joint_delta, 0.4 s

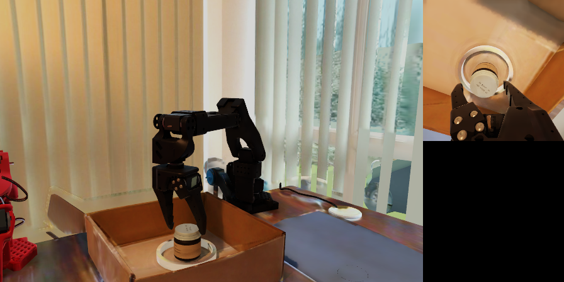R joints 64 35 -34 89 95, 117 -224 54, 0 0 -100, -88 -47 0, 52. Camera 587 -427 265, -87 47 -16, 48 88 1

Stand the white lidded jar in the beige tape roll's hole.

R498351511528500501
